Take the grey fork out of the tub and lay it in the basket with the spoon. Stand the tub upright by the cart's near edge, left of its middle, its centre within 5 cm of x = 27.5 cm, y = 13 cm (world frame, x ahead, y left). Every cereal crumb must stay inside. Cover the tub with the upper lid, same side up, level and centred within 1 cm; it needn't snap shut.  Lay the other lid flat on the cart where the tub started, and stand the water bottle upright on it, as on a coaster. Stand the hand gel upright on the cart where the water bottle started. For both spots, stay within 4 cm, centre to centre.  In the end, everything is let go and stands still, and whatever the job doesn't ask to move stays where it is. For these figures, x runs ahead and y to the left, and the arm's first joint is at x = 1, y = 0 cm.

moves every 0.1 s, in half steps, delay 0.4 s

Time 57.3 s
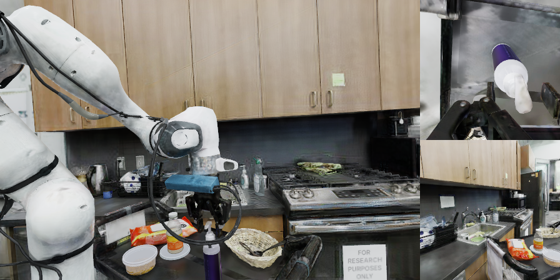C502 R493573397499600500415500552058e400455344

R501504498501500498460
R501504498501500498460
R501504498501500498460
R496502495501500498466
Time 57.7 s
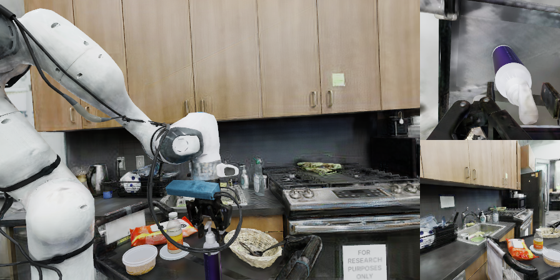C502 R494576397499600499415500552056e402454345

R492500493500500500473
R492478498500500500474
R493454500500500500474
R494434534
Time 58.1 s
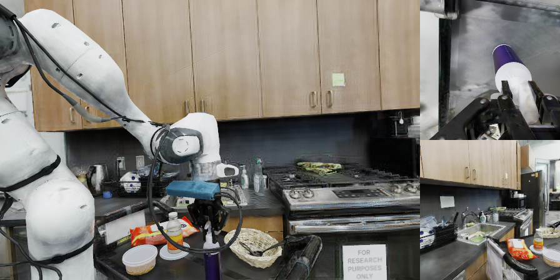C502 R494576397500600500415500552026e402454345

R496416568
R499420614
R499434649
R498458669500506504490
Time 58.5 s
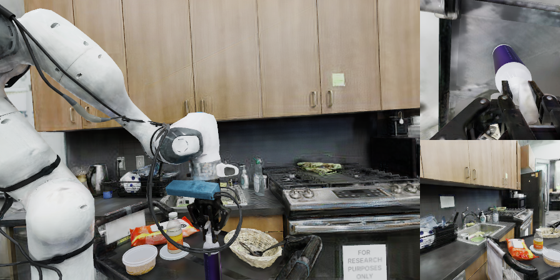C502 R494575397500600500415500552026e402454345

R499478675499506506490
R504494678498506508490
R509502681498506508490
R515508684499506506490
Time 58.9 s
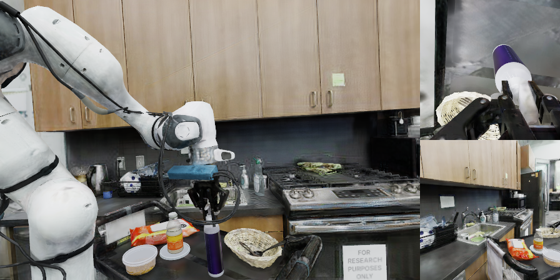C502 R494566411503600501414502550026e403454346

R515512687499506506490
R512520688501506505490
R511524687501508505490
R508530657501508505490
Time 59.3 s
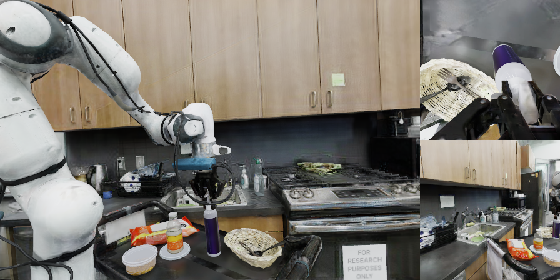C502 R494565434502600500413502550026e414452357

R507534628501508505490
R504522586503506507490
R502508555503506507490
R497494536504506505490
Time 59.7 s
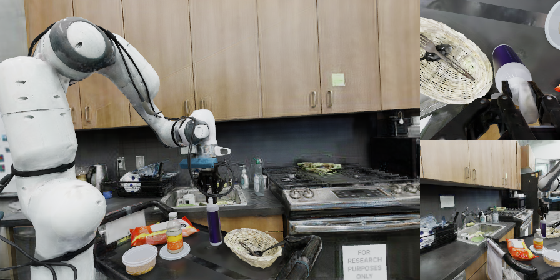C502 R496569457503600499413503550026e425452373

R493484526504506505490
R491480523504506505490
R489482522504506505490
R488486516502506504490
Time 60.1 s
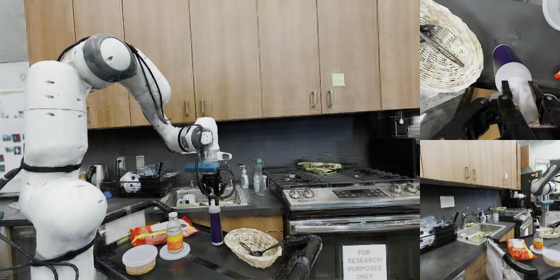C502 R497575467502600498414503550026e431455383

R489490510
R490496501
R495498497
R499500495
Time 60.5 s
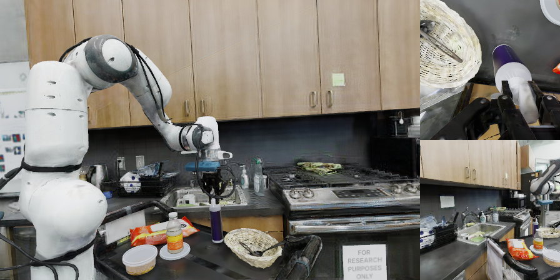C502 R497574470501600500414501552026e432455384

R500500496
hold
hold
hold
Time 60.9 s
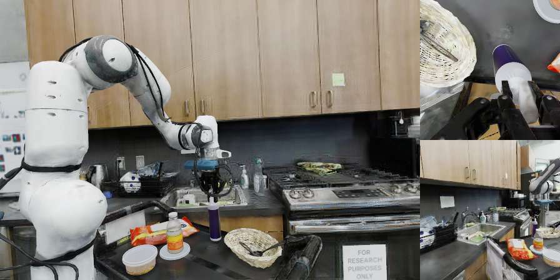C502 R496573471500600500415500553026e432455384

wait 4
R501508503
R501516505
R501520505
R501524505
R503522507501498498532
R505518508503498499532
R506512509504498498531
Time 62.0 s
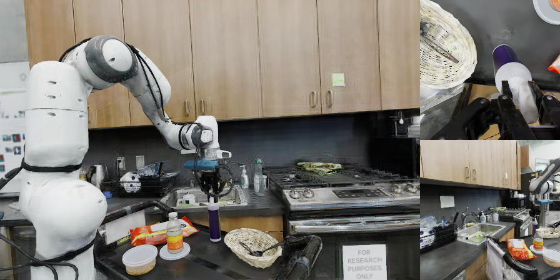C502 R496573470500600499415500553026e432455384

R506512509504498498522
R505484508504498498513
R506456506
R502418501
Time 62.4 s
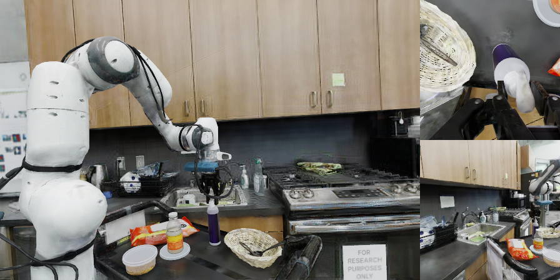C502 R496575470499600498415500553040e432456385

R495388492
R474392466
R455408440
R448428428499498502530
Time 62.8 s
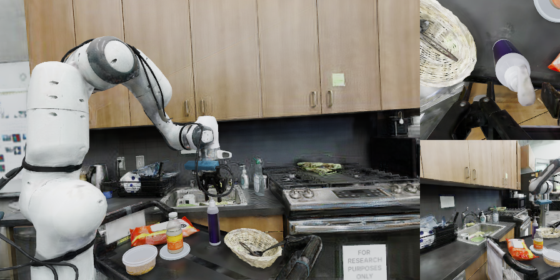C502 R497572472500600500415500553058e432455384

R443440424499498502530
R456464441499498502526
R468484457499498502516
R480500471499498502507
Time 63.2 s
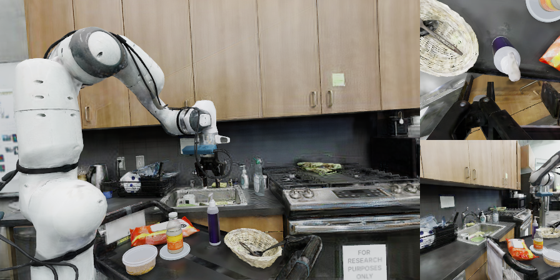C502 R495556469500600501415500553060e427453377

R485510479
R489512484
R489510487
R491508488
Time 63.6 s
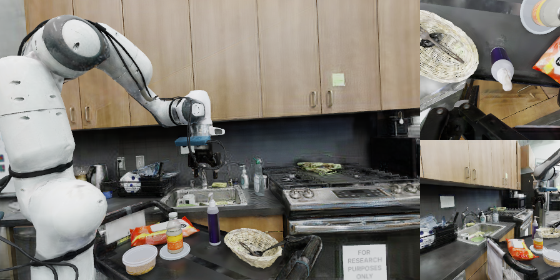C502 R491549463500600501415500553088e421451369

R494502491
R496498495
hold
hold
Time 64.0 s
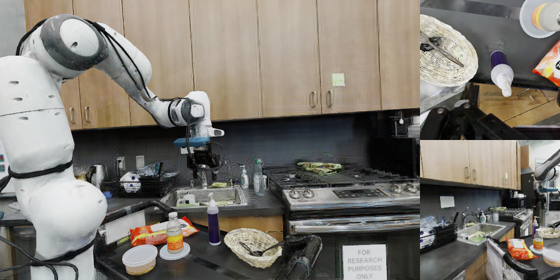C502 R490550462500600500415500553088e420451369

hold
R503502502
R503502502
R502502504
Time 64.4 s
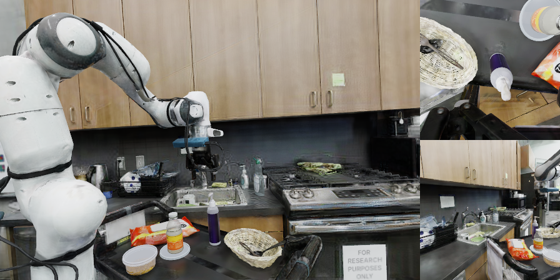C502 R489550461500600500415500552088e420451368

R502502504
R502502504
R502502504
R502502504
R502502504
R502502504
R502502504
R502502504
R502502504
R502502504
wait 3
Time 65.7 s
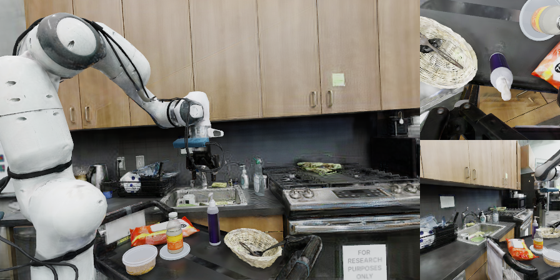C502 R489551461499600500415500552088e420451368

done
